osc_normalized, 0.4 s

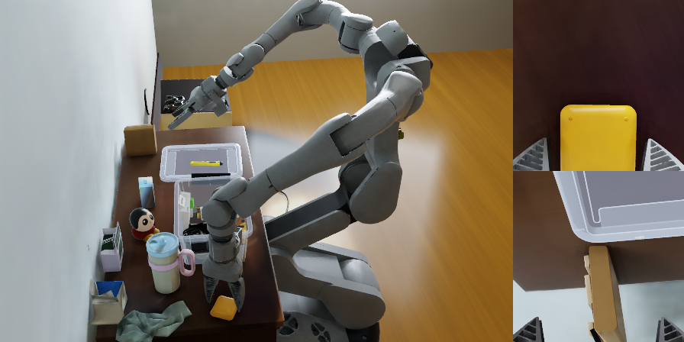R 661 -390 148, 76 -11 -64, 15 99 1, 88. L 521 433 29, 0 0 -100, -91 42 0, 76. Camera 553 1570 1242, -9 -82 -56, -99 10 0

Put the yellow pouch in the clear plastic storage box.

[0.000, 0.000, 0.000, 0.000, 0.000, 0.000, -0.50, 0.001, 0.000, -0.061, 0.000, 0.000, 0.000, -0.28]
